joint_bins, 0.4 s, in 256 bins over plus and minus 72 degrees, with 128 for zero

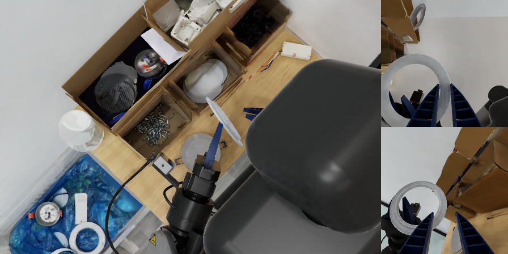R joints 32 -17 18 -70 20 -73 -17, 162 -120 126, 83 55 11, 35 -36 -86, 38. L joints 22 21 -27 -98 -45 -61 -42, 184 -32 234, 37 -89 28, -11 26 96, 18. Camera 131 118 1226, 10 -11 -99, -73 -68 0

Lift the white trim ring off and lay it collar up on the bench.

127 124 134 127 120 130 123 99 128 126 128 130 130 128 127 0
